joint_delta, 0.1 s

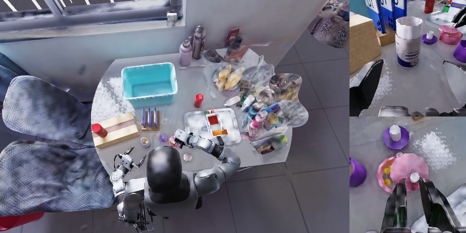R joints -41 -53 37 -29 51 56 10, 251 -57 42, 34 55 -76, 85 -52 0, 15. L joints 21 18 22 -19 -18 -3 -59, 193 165 56, 75 -62 -22, -64 -77 1, 78. Camera -21 -20 1068, 37 -2 -93, -8 -100 -1

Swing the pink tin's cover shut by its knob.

R524513485479522512456499 L500500500500500500500501
